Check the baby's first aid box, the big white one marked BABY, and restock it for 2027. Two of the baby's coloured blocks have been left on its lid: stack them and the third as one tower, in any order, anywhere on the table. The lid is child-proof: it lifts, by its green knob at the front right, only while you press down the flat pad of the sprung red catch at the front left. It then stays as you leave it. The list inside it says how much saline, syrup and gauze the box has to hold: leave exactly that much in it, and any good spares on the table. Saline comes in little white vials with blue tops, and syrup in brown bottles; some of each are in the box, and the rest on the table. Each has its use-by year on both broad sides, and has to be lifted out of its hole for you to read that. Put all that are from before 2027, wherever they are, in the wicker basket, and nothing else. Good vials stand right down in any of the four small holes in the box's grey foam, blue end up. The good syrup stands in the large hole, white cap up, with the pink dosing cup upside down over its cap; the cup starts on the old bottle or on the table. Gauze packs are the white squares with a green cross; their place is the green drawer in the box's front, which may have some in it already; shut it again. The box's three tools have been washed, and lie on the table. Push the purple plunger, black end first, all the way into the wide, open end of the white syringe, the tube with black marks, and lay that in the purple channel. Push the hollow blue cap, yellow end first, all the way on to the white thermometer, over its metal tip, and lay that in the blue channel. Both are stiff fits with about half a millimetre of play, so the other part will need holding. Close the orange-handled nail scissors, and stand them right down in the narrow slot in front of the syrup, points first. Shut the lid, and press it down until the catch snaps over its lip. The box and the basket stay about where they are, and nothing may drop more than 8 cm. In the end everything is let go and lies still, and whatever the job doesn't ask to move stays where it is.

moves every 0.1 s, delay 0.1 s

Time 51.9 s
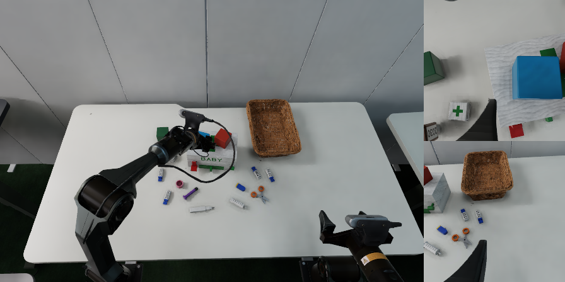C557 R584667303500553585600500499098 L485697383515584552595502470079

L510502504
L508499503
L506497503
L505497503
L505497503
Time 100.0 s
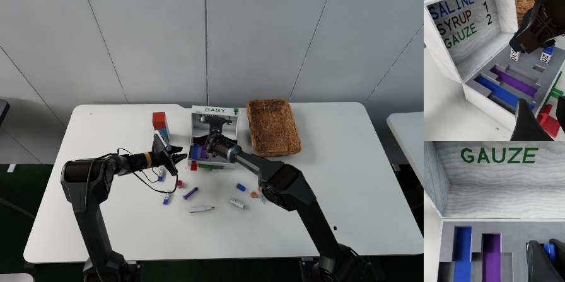C557 R502719395506583555600497494010 L475712380577546545551500414029

R502511500
R501509500
R501509500
R502509500
R501508500
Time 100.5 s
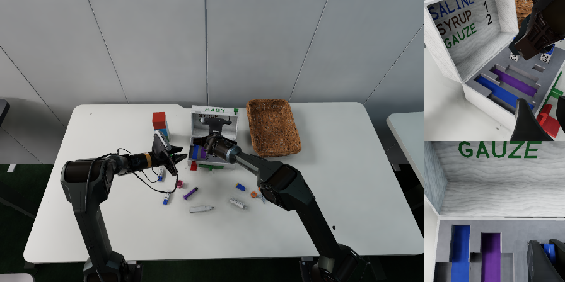C557 R502720395506583555600497494010 L475712380577546545551500414029

R501506500
R501503500
hold
hold
R500501499500500500514
R500501500500500500512
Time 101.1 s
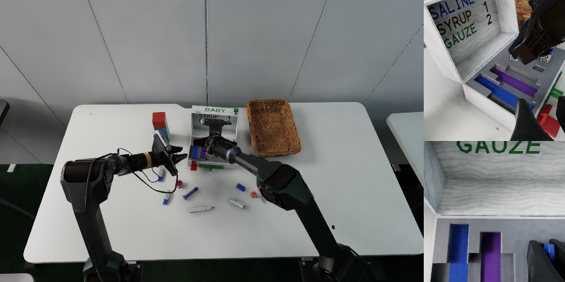C557 R502721396506584555600497494013 L475712380577546545551500414029

R501500500500500500508
hold
hold
hold
hold
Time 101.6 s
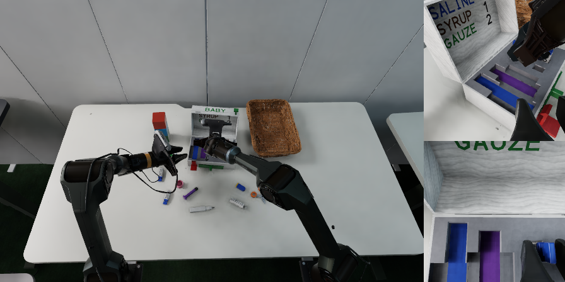C557 R502722395506584554600497494021 L475712380577546545551500414029

hold
R499498501
R499498500
R499498500
R499498501
R500498501
R500498501
R499498501
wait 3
R499496499
R498492497
R501483493
R504475489
R511473479498501498509
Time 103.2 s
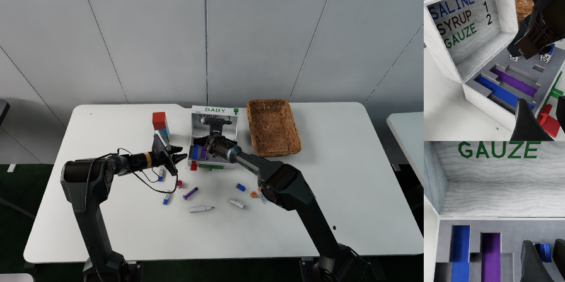C557 R502717395505583556600499494021 L475712380577546545551500414029

R515476471497501497509
R516488470497501497505
R514498474498501497500
R511503480498501498500
R508504485
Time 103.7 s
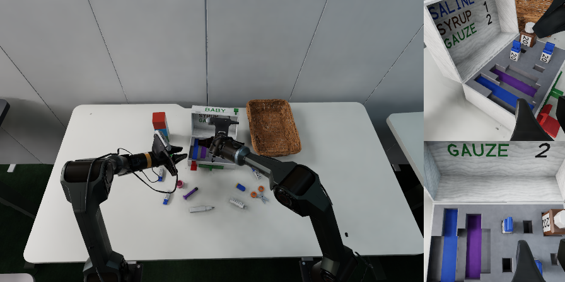C557 R508710386508584554600495492030 L475712380577546545551500414029

R504502488
R501501492
R500503492
R500505492
R501506491
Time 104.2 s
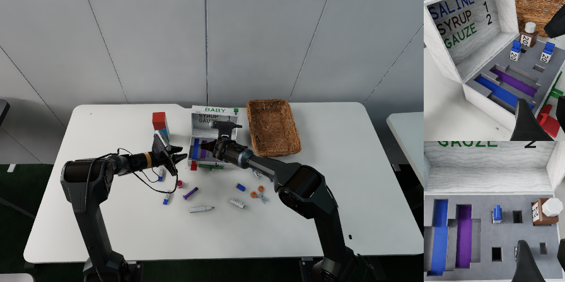C557 R510710383508584554600495492030 L475712380577546545551500414029

R501506491500499500500
R500505493
R498503495
R498502496
R498502496
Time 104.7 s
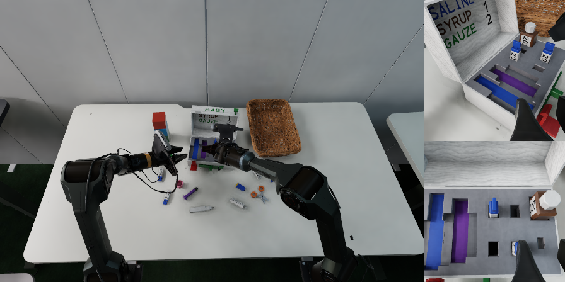C557 R511711382508584554600495492030 L475712380577546545551500414029

R498502497
R498502497
R498502497
R499502498
hold
hold
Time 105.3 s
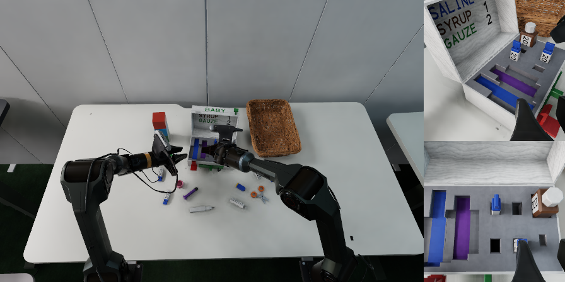C557 R510712381508584554600495493030 L475712380577546545551500414029

hold
R499502501
R497504503
R495508505
R493511507
R494513507
R495513507
R497509506
R498508505
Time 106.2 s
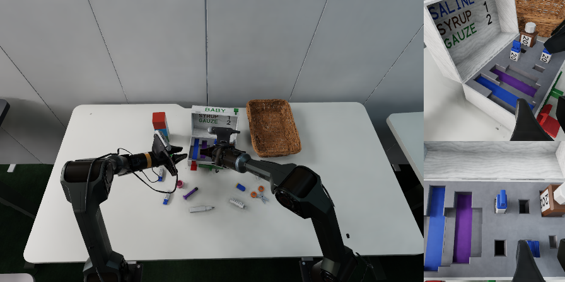C557 R509717382508584553600494494030 L475712380577546545551500414029

R499507505
R500508505
R500510504
R501510503
R502510503
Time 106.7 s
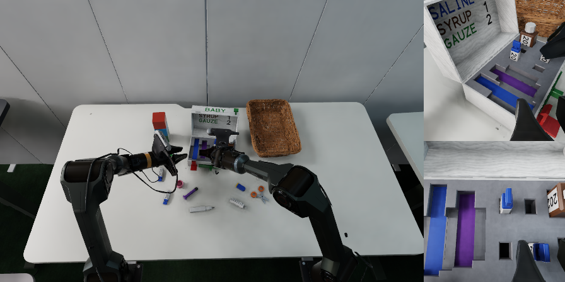C557 R508719383507584554600495494030 L475712380577546545551500414029

R502508502
R503506502
R503505501
R503505501
R503505501
R504505501
R503504501500500499471
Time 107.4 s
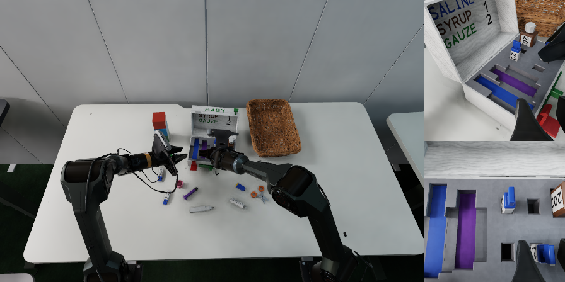C557 R508721383507584554600496494030 L475712380577546545551500414029

R502502501500500499471
R501501501500500500485
R501501501500500500491
R501501500500500500491
R501501500500500500491
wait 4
R500497501
R500494501
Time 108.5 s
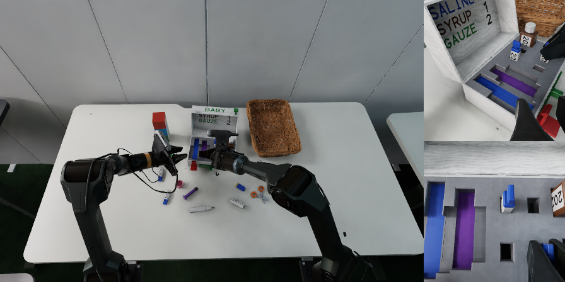C557 R508721383507584554600495494010 L475712380577546545551500414029

R499486501
R499478501
R498475501
R498474501
R497478501
R497484501
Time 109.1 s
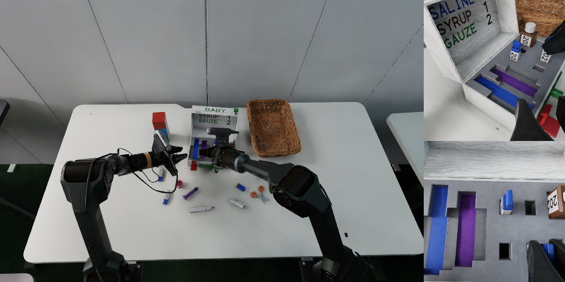C557 R508717383507584554600495495010 L475712380577546545551500414029

R497487501
R497487501
R497487500
R497487500
R498489501
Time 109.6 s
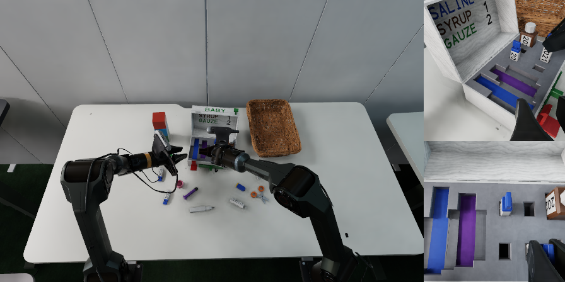C557 R508716383507584554600495494010 L475712380577546545551500414029

R499492501
R499497500
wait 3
R499497500
R499494500
R503486501500501500491
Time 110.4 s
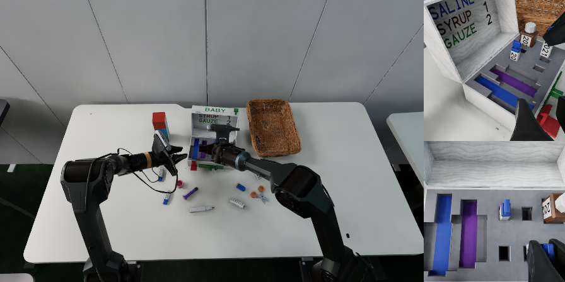C557 R508713383507584554600495494010 L475712380577546545551500414029

R507480503500502499491
R517476507499505499491
R526476510498508499491
R537483512498511499491
R543491514498514499491
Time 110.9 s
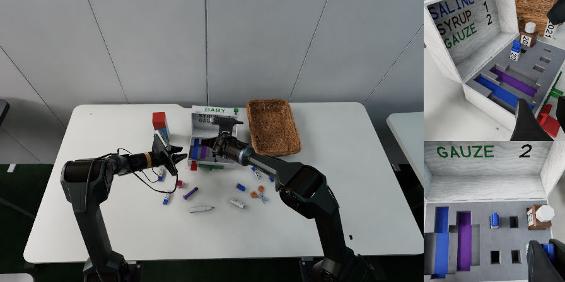C557 R514704386511584553599495487010 L475712380577546545551500414029

R540496513498513499491
R540501512499513500491
R541502511500513500491
R542504510500514500491
R545508509500515500491
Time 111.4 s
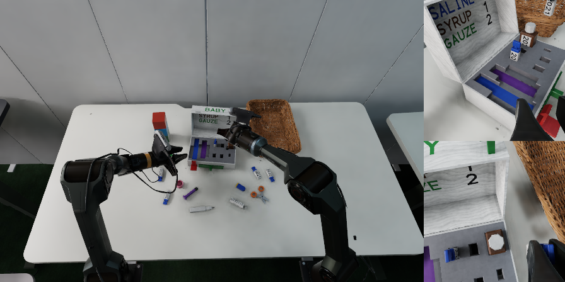C557 R530703392521585549595494470010 L475712380577546545551500414029

R548510508500515499491
R546510507500514499491
R544515507501513499491
R542519507502513499491
R533518506502510500491
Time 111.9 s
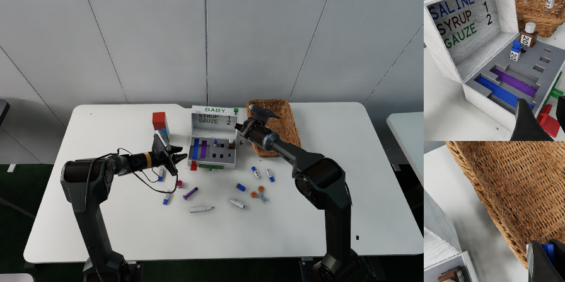C557 R548707395531584544587494451010 L475712380577546545551500414029

R524522506502507500491
R517527505501504500491
R513529504
R510525502500502500491
R507522501
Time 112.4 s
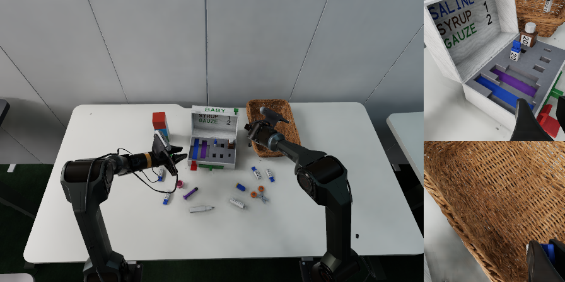C557 R555713397533584544583495445010 L475712380577546545551500414029

R504521501
R504520501
R504520500
R504519499
R504516499
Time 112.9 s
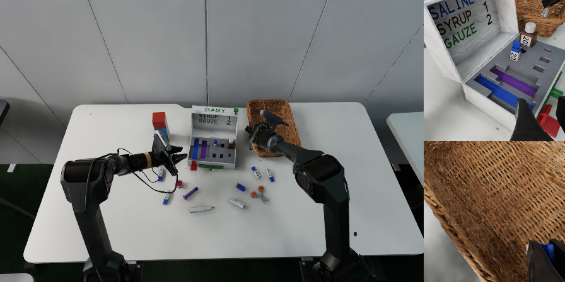C557 R555717398533583544583496444010 L475712380577546545551500414029

R503516498
R503516498
R503515498
R503513498
R504511498
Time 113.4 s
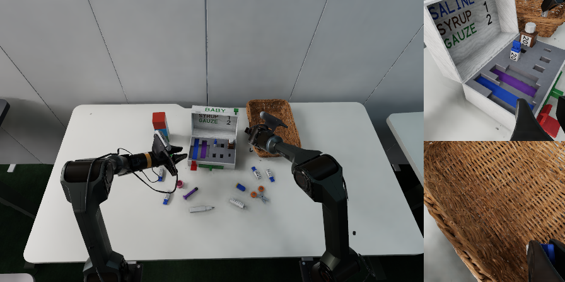C557 R555720398533583544583496444010 L475712380577546545551500414029

R504510498
R504510498
R503509498
R501505499
R500502500
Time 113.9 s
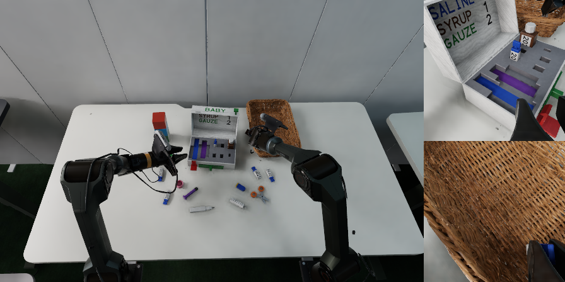C557 R556722398534584543583495444010 L475712380577546545551500414029

hold
R500500500500500500516
R500500500500500500516
R500500500500500500512
hold
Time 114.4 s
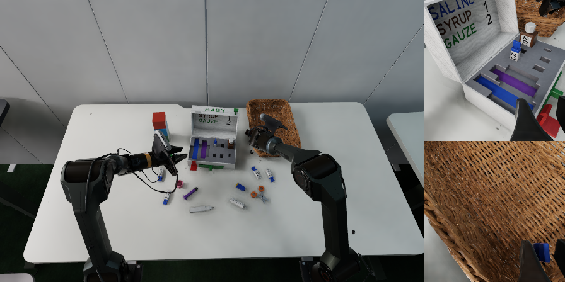C557 R556722398533584544583496445025 L475712380577546545551500414029

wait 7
R499494499
R497488499
R493478497500498500500
R489467496500496500500
R478463497500492500513
R466464498500488500513
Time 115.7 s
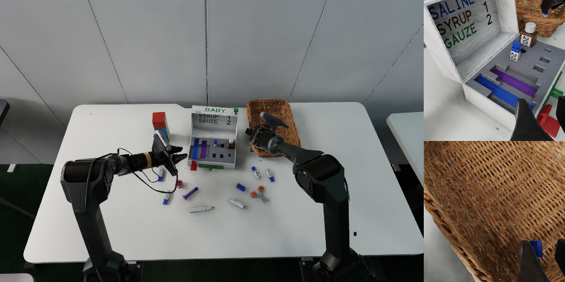C557 R555716397532584544585495447032 L475712380577546545551500414029

R457473498500483500507
R453482497500481500500
R460487498500484501500
R459489498500484501500
R458489498501484501500
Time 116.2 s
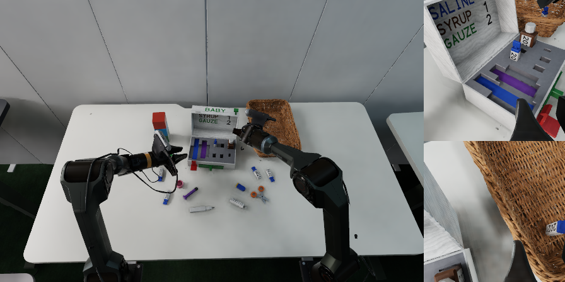C557 R540711396524584548594493466038 L475712380577546545551500414029

R459490498501484501500
R469493499501488501500
R474495499501490501500
R476495498501492501500
R476495498501492502500
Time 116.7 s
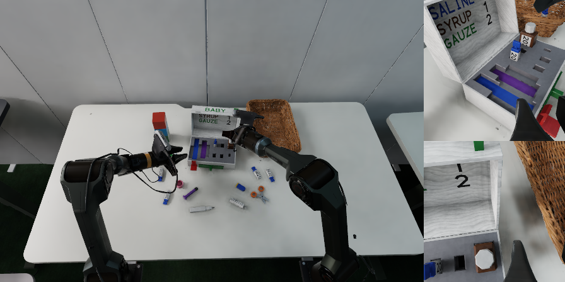C557 R530709394516584552598493481038 L475712380577546545551500414029

R477494498501492502500
R480494499501493502500
R482494499501494501500
R483495499501495501500
R483495499501494501500
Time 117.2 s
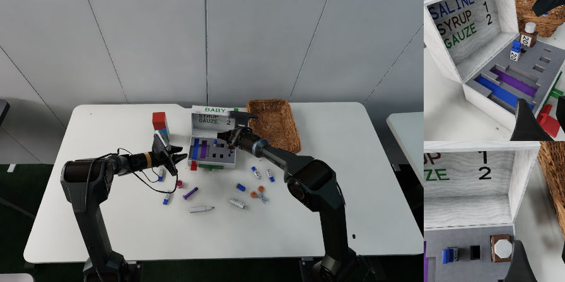C557 R525709394512584553599493488038 L475712380577546545551500414029

R482495499501494502500
R485495499501495502500
R487495500501497502500
R490495500
R491495500
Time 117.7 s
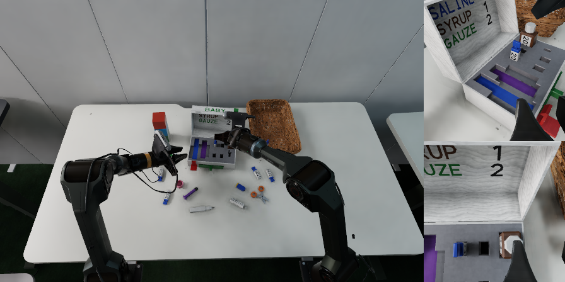C557 R522709393510584553599493491038 L475712380577546545551500414029

R491495500
R491495500
R493496499
R496498499
hold
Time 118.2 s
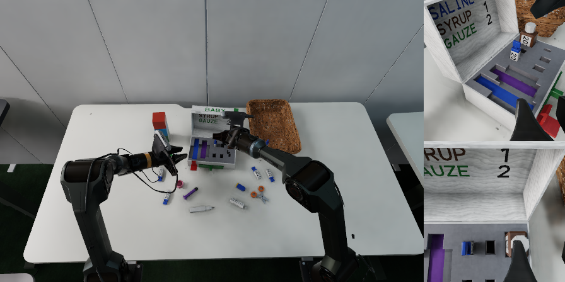C557 R520708393509584554600494493038 L475712380577546545551500414029

hold
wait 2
R498502502
R497504504
R495508506
R493512507500499499500
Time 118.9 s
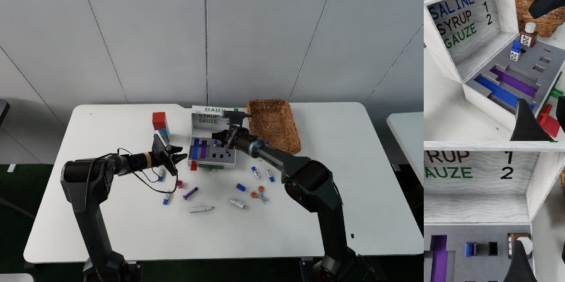C557 R519709394508584554600495493038 L475712380577546545551500414029

R495515505
R498515504
R499511503
R501509502
R502508502
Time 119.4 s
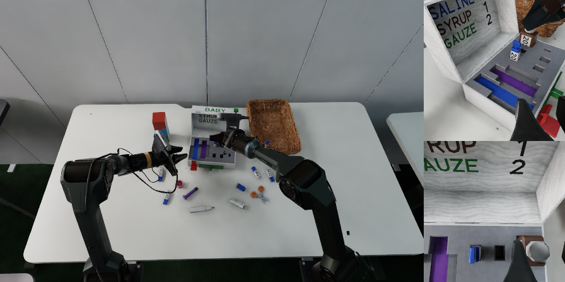C557 R517714395508584554600494494038 L475712380577546545551500414029

R503509502
R504512501
R505511500
R505511499
R506511499
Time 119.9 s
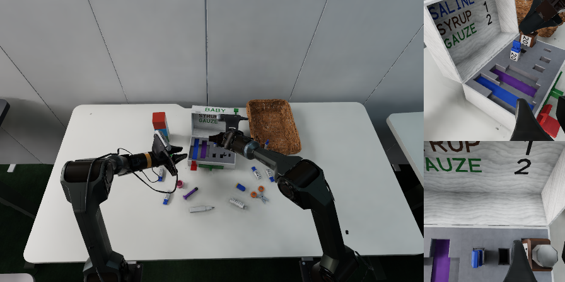C557 R517715396507583555600495495038 L475712380577546545551500414029

R506510499
R506508499
R506507499
R506506499
R506506499
R506506499
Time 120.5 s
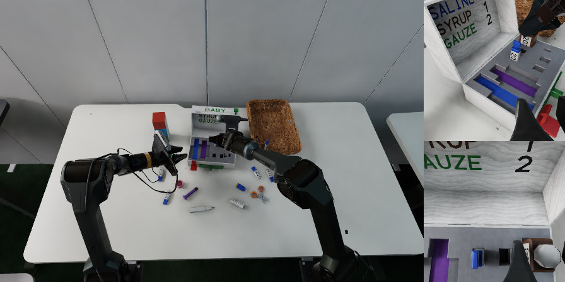C557 R517717396507583555600495495038 L475712380577546545551500414029

R505505499499501499471
R503503500499501500471
R502501500500501500485
R501500500500500500492
R501500500500500500492
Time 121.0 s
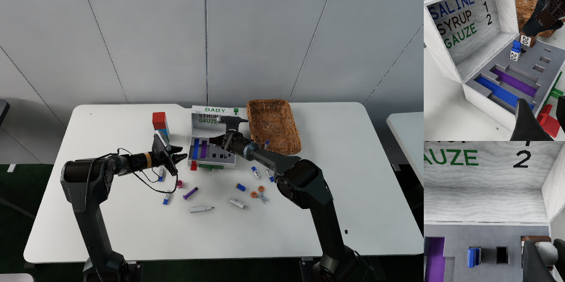C557 R517718395508583555600494494019 L475712380577546545551500414029

R501501500500500500492
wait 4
R501497500
R500493500
R500486500
R499478500
R499475500
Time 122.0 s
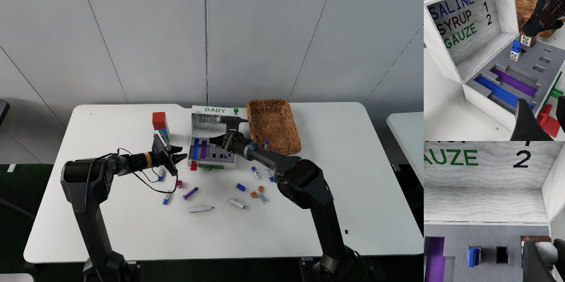C557 R517717395507584554600495495019 L475712380577546545551500414029

R498474501
R498479501
R498483501
R498486502
R498486502
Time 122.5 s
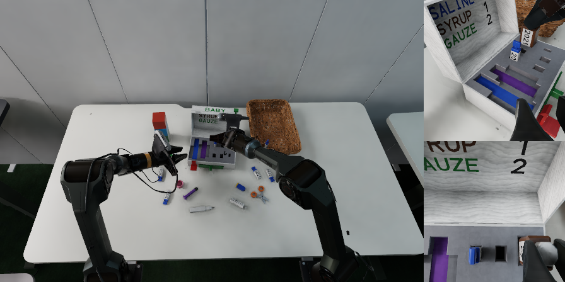C557 R517714395507584554600495494019 L475712380577546545551500414029

R498486501
R497487501
R498489502
R497493502
R497496501
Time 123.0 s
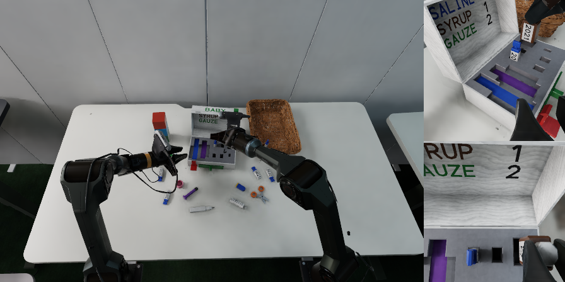C557 R518711396509584554600494493019 L475712380577546545551500414029

R498499500
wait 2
R500496500
R500492501
R506481503500501500490
R512471506499503499490
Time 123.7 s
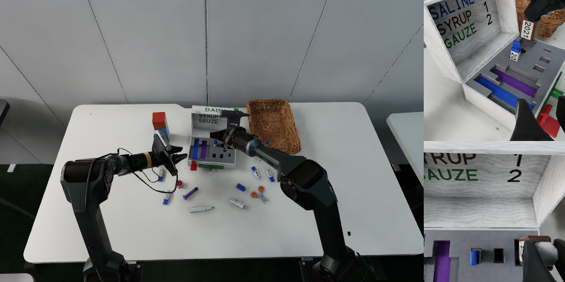C557 R518708396508584554600495494019 L475712380577546545551500414029

R524466510498506498490
R535465513497507498490
R543476516497509499490
R546486516498509499490
R543493515498509499490
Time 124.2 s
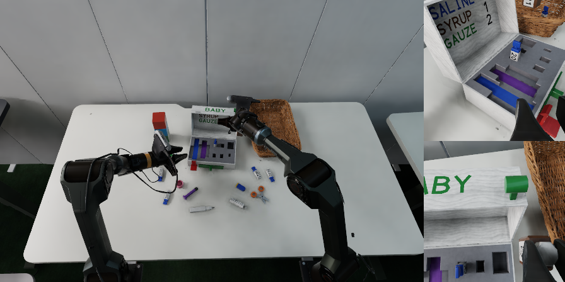C557 R529696402514585552599494485019 L475712380577546545551500414029

R542500515499508499490
R541504515500508499490
R540508515500508500490
R537517515501508500490
R535526514502507500490
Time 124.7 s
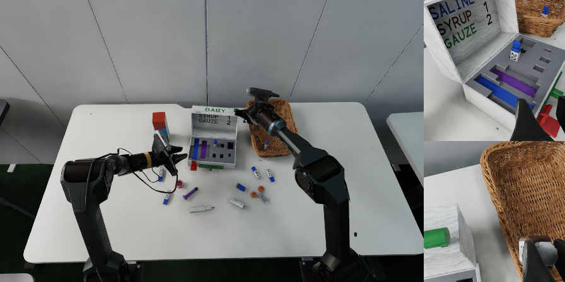C557 R545695408520585549596493473019 L475712380577546545551500414029

R527528511502505500490
R519535509501503500490
R513537508
R509537506501501500490
R508530504
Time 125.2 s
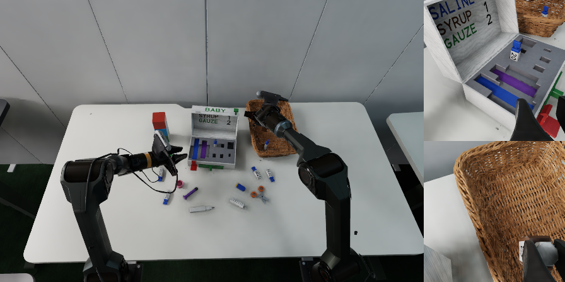C557 R553706411521584550595494469019 L475712380577546545551500414029

R506526503
R505523503
R504522503
R504521502
R504520501
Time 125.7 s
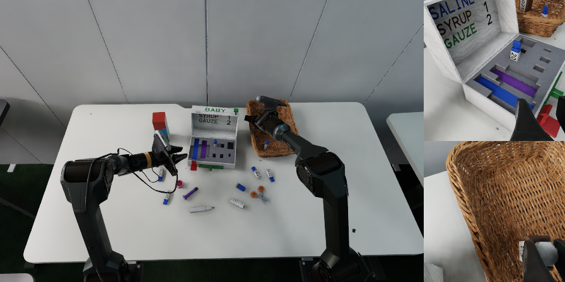C557 R553712413521583551595495469019 L475712380577546545551500414029

R504517500
R504517500
R504518499
R505517499
R505515499
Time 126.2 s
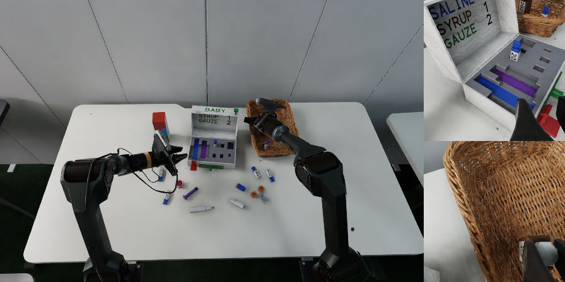C557 R553715413521583551595495469019 L475712380577546545551500414029

R504513499
R504511499
R504511499
R504511499
R504511499
R503509499
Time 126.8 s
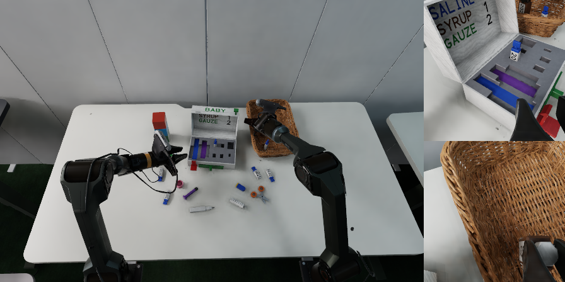C557 R554716413522583551595495469019 L475712380577546545551500414029

R502505499
hold
hold
R500500500500500500516
R500499500500500500516
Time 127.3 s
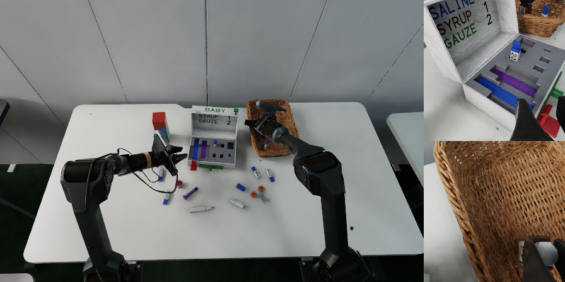C557 R554718413522583551595494468023 L475712380577546545551500414029

R500499500500500500510
hold
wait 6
R499494499
R498488498
R496475494499499500500
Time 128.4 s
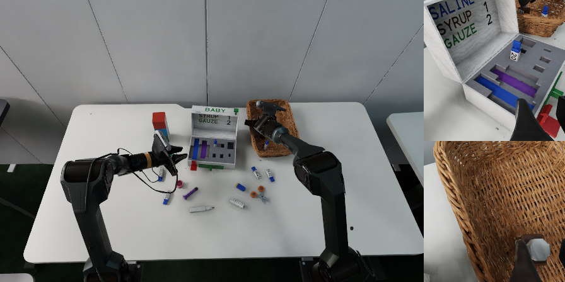C557 R554717413522583551595494468033 L475712380577546545551500414029

R494464490498497500500
R490461484496492501500
R485462479494487502500
R478476473493481503500
R475491466492478503500
